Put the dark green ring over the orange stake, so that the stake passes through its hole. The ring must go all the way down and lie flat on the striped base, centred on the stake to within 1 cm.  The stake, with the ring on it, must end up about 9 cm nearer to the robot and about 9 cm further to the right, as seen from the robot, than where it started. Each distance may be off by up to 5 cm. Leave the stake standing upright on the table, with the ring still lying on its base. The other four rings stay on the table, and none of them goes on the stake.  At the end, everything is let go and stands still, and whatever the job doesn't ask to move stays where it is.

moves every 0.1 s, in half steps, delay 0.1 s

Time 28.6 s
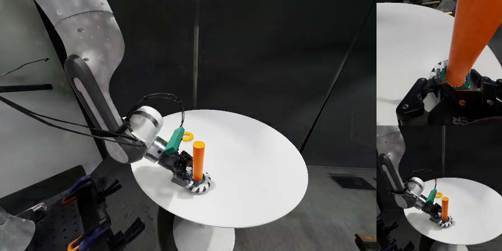C529 R514604331580558486483500402065e427460314

R501498507
R501498507
R501498507
R501498507
R501498507
R501498507
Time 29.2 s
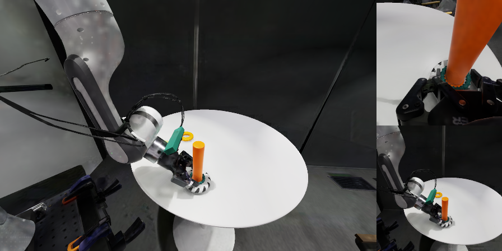C529 R514604331580558486483500402065e427460314

R501498507
R501498507
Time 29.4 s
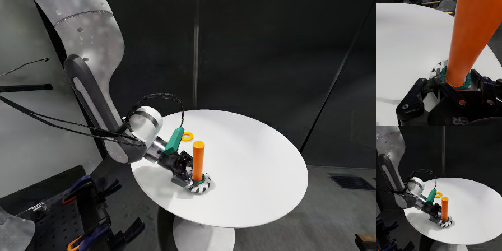C529 R514604331580558486483500401065e427460314

R501498507
R501498504
